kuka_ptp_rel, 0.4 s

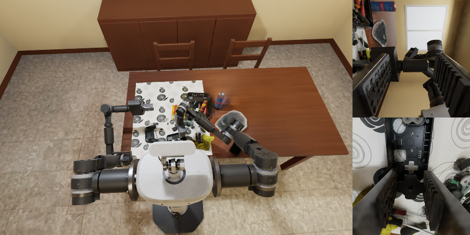R joints -47 95 40 -83 32 113 -47, 419 -45 88, -1 0 -100, 97 23 0, 26. L joints -109 -96 90 -98 -84 91 -28, 521 145 280, 1 -100 1, 0 1 100, 42. Camera -180 -13 1382, 49 -1 -87, -4 -100 -1

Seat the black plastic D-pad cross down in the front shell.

R: PTP_REL {A1 -3.38, A2 -1.17, A3 -1.96, A4 4.08, A5 -2.04, A6 -7.21, A7 -2.04}
R: GRIP(11.6)
L: GRIP(42.5)
